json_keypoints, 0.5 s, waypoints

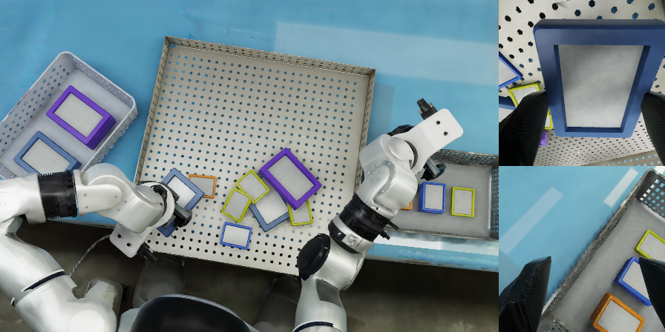R 403 -276 98, 41 -53 -74, -71 -70 11, 67. L 206 124 78, 20 -8 -98, 44 90 1, 65. Camera 135 -35 966, 19 5 -98, 25 -97 0
{"right": {"points": [354.1, -211.9, 186.8, 434.1, -245.3, 93.1, 372.4, -306.3, 102.8]}, "left": {"points": [182.5, 134.1, 194.9, 224.7, 162.9, 78.2, 187.5, 86.0, 77.1]}}

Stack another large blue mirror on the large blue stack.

{"right": {"points": [354.8, -173.3, 167.1, 444.8, -182.8, 77.1, 425.0, -261.6, 107.5]}, "left": {"points": [193.5, 166.2, 202.2, 222.7, 199.0, 85.0, 210.1, 129.1, 83.8]}}
